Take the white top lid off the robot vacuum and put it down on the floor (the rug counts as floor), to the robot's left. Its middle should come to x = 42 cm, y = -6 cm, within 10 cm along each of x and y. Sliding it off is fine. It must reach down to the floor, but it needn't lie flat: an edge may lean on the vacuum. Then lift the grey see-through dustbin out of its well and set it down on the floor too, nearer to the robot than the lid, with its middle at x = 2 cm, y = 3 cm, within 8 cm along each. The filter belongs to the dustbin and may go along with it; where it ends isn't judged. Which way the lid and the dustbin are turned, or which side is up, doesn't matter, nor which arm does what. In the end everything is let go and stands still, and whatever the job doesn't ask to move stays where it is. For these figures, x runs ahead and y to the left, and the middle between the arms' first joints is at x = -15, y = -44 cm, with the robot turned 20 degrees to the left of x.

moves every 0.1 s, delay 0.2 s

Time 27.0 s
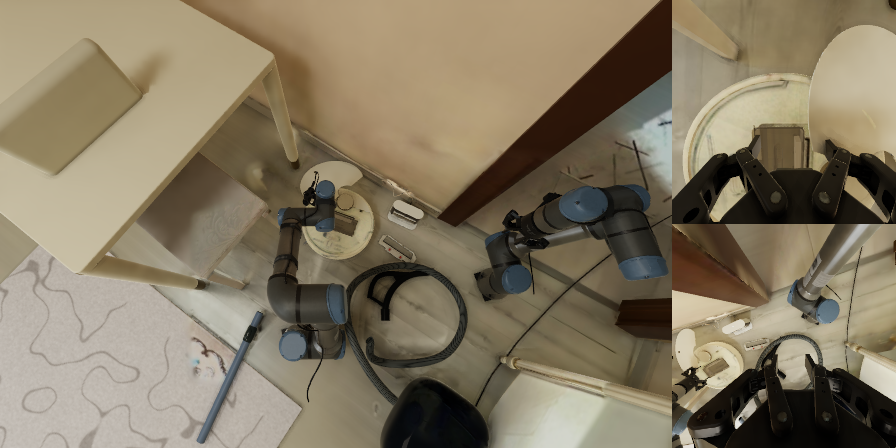C574 R637743307500600500565499424045 L480858363494600500535502594088

L513500490497500491500
L512500491497500492500
L511500491497500493500
L510500492497500494500
L509501493497500494500
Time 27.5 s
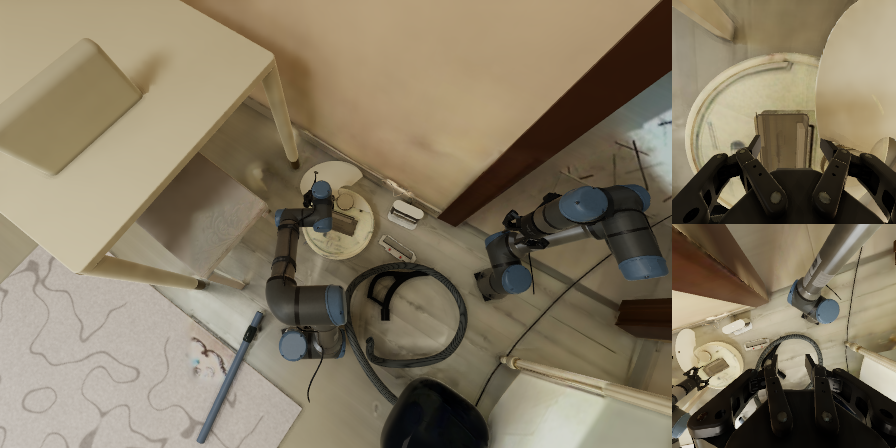C574 R636743307500600500565499424045 L485858360504600497535501594088

L508501494498500495500
L507500494498500495500
L507500494498500495500
L505500495499500496500
L504500497499500497500
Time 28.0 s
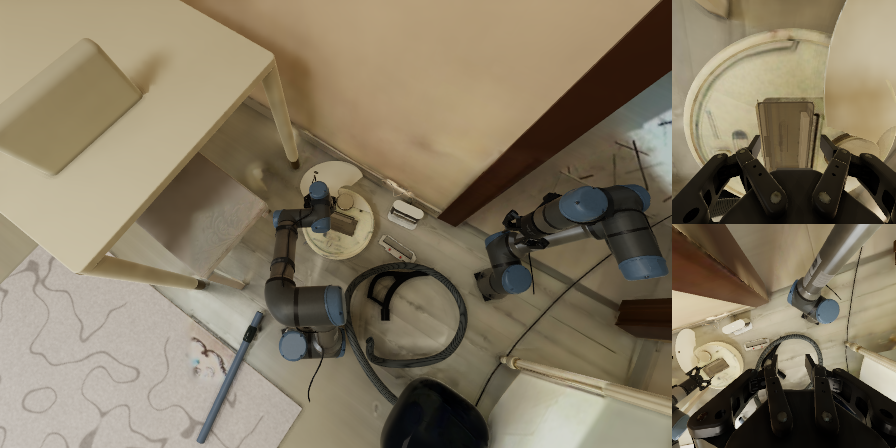C574 R636743307500600500565499424045 L489858356514599493535502593088

L504501496499500497500
L505500497498500497500
L504501497499500497500
L504501497
L503502497499500498500
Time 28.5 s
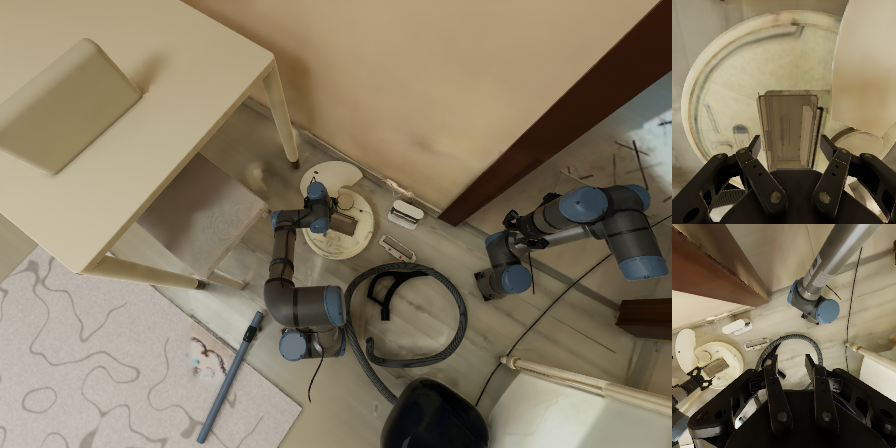C574 R636743307500600500565499424045 L491857355519598491536501593088

L503500497
L503500497499500498500
L503500498499500498500
L503501498
L502501498499500498500
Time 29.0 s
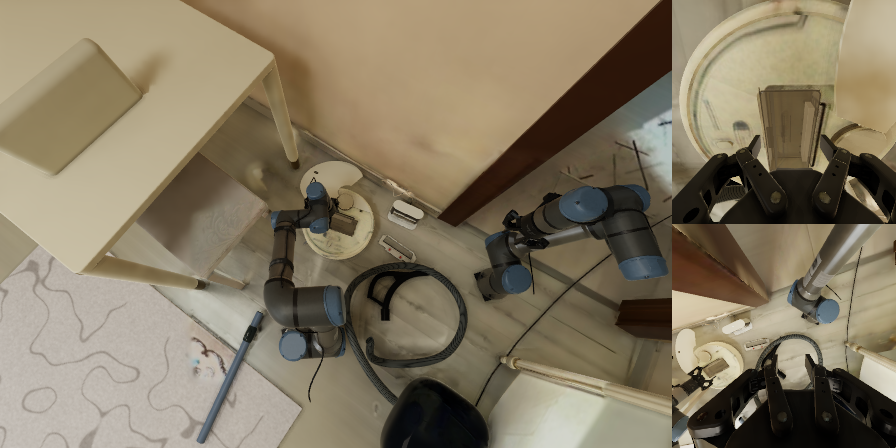C574 R636743307500600500565499424045 L493857354522597490536501593088

L502501498
L502501498499500498500
L503501497
L503500498499500498500
L503501498
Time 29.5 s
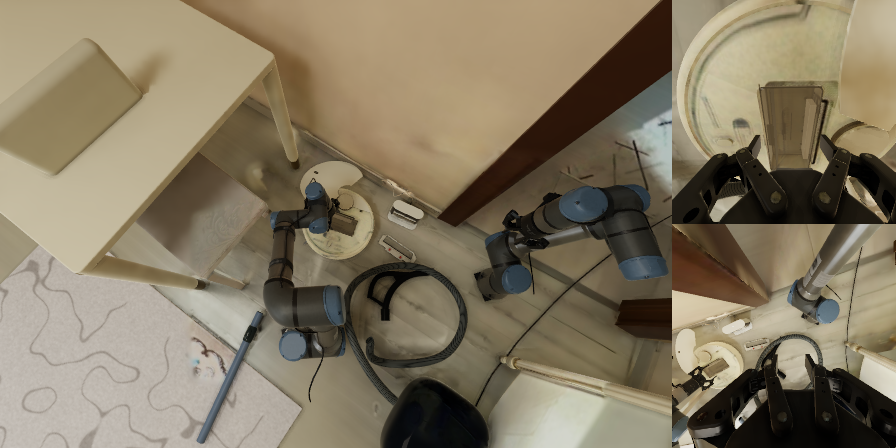C574 R636743307500600500565499424045 L494857353525596489536502593088

L503500498499500498500
L502501498
L501501498
hold
hold
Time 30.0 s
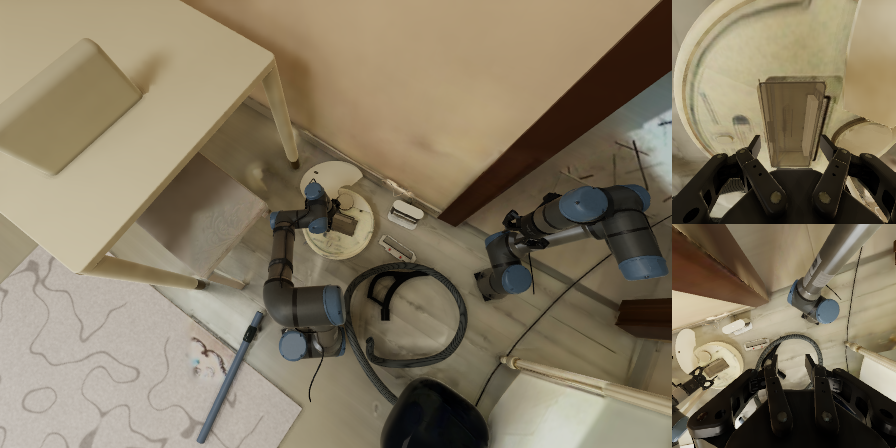C574 R636743307500600500565499424045 L495857352527596488536502593088

hold
R495500500
R481503499500498501500
R460507497500497501500
R439513497500495502500
R421520498500494501500
R406529502501492502500
R395539506501491502500
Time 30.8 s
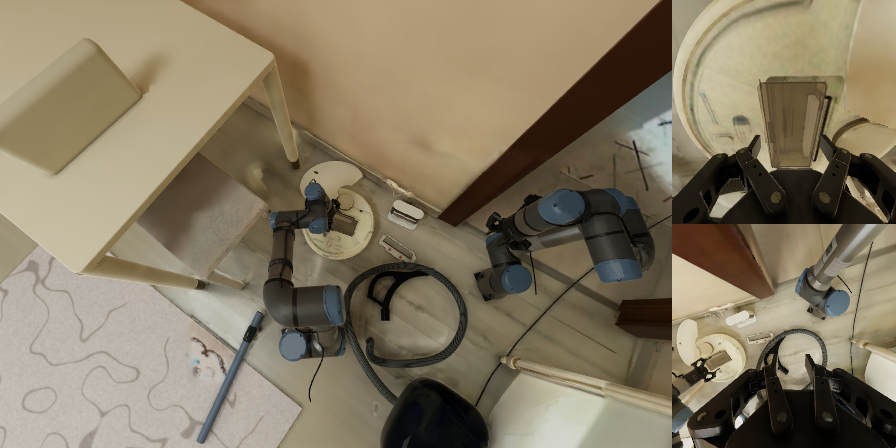C574 R621746306499600499569501427045 L495858352527596488536502593088

R388551512501490503500
R386563518501489502500
R387575524501489502500
R392585531501489502500
R400594536501489503500
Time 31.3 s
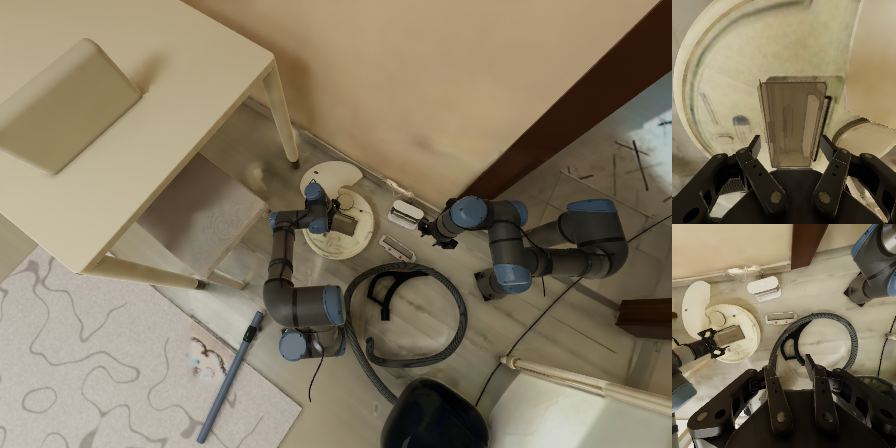C574 R572768311495600500579504438045 L495858352527596488536502593088

R410600540502489503500
R423603543502489503500
R436604545502490502500
R449601543502490502500
R461594539502492501500
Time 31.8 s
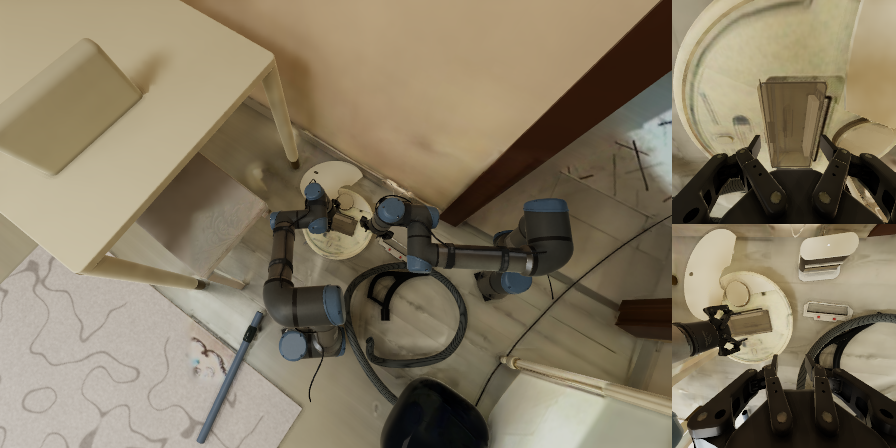C574 R529811328490599502588510453045 L495858352527596488536502593088

R472583535502493501500
R482569529502494501500
R489552521501495501500
R494532513501497500500
R498514506
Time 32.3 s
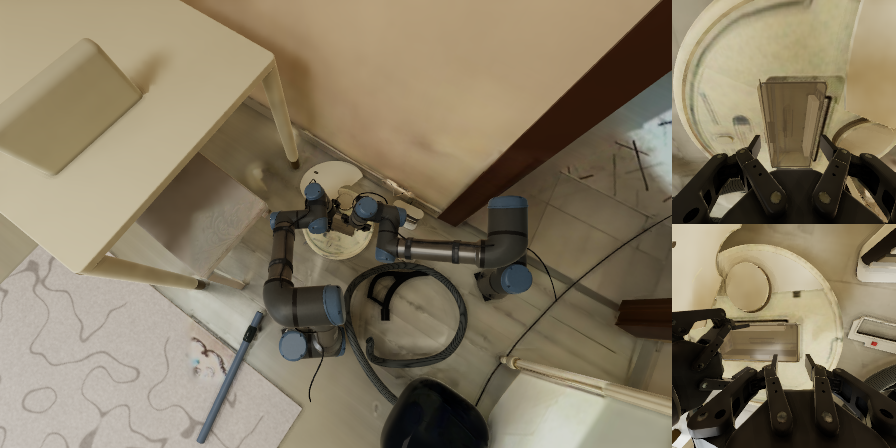C574 R514849344487599503592513464045 L495858352527596488536502593088

R499503501
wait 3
R500501500 L500500501
R500502500 L500501501
R500503501 L500502502
R500504501 L500502502500499500500
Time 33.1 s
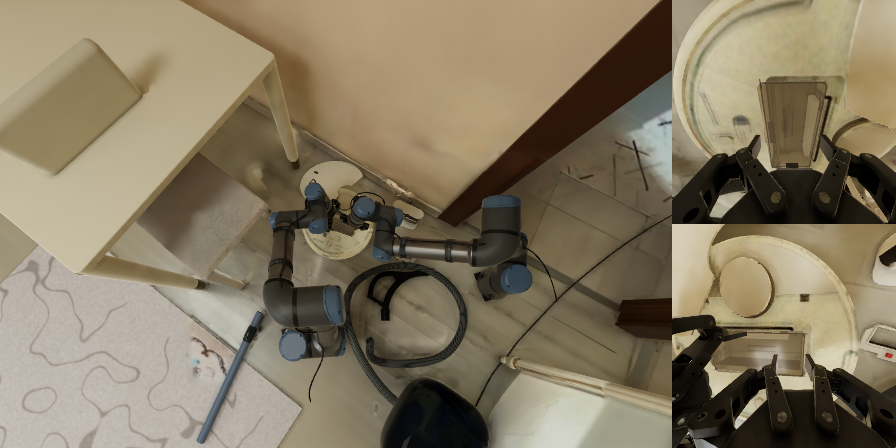C574 R513855346487599503593513466045 L495857352527596488536502593088

R500504501 L499502502
R500503500 L499502502
R500503500 L500503501
R500504500 L501503500
R500505500 L501502500
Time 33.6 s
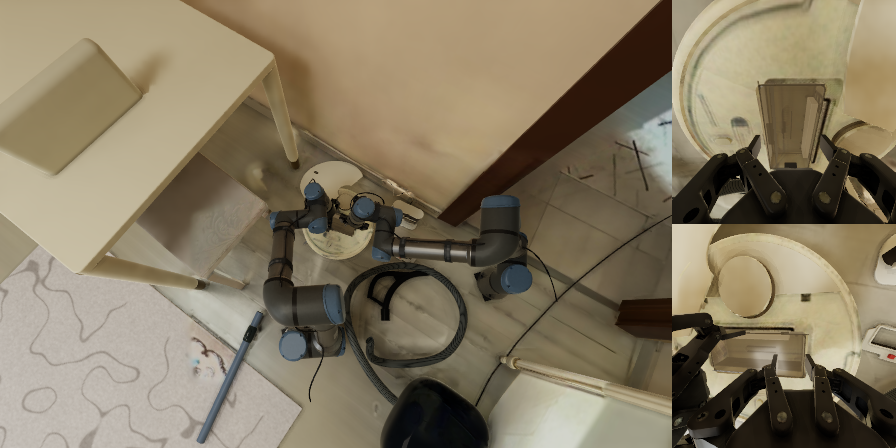C574 R513856347487599504593513466045 L494858353527596488535502594088

R500504500 L500503499
R500504500 L500503500
R500504501 L501503500
R500504500 L501503500
R501503500 L501503500
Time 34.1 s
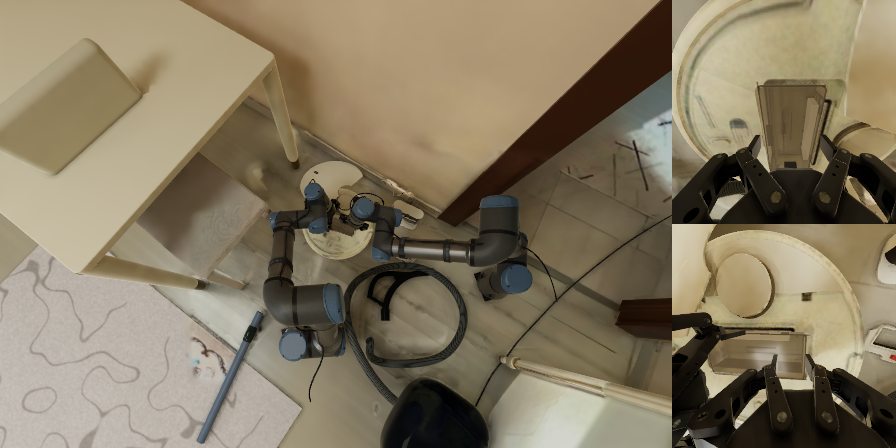C574 R512857347487599503593513466045 L494859353527596488535502594088

R501502500 L500503500
R501503500 L500503500
R501503500 L501502499
R501504500 L501502499
R501503500
